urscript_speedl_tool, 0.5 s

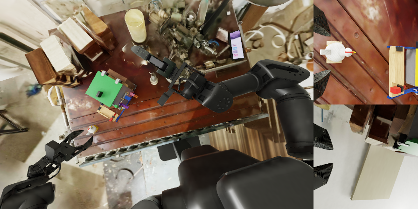R -85 379 207, -84 4 54, -19 -95 -23, 28. L -434 639 -178, 25 87 43, 87 -1 -50, 66. Camera 700, -1 100 0, 100 1 0

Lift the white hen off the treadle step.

speedl(in_tool([0.000, 0.000, 0.000, 0.00, 0.00, 0.00]), a=5) # right
rq_move(175) # right
speedl(in_tool([0.000, 0.000, -0.074, 0.00, 0.00, 0.00]), a=5) # left
rq_move(76) # left
